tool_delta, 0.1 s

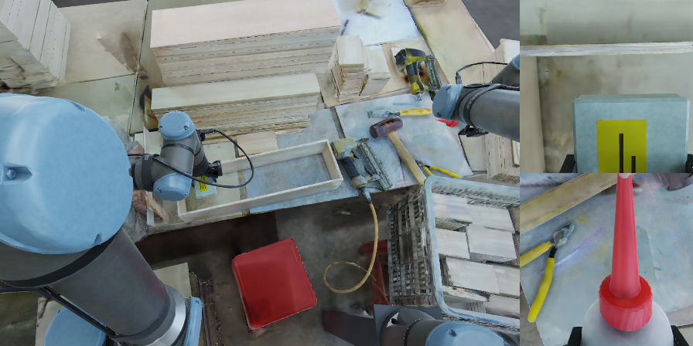R 617 726 502, 13 98 17, 6 -18 98, 54. L -204 810 353, 0 100 1, 98 0 21, 67. Camera 938, -2 90 43, 100 3 0

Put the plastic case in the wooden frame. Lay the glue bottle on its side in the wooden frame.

R508501500500500500460 L500500500500500500460
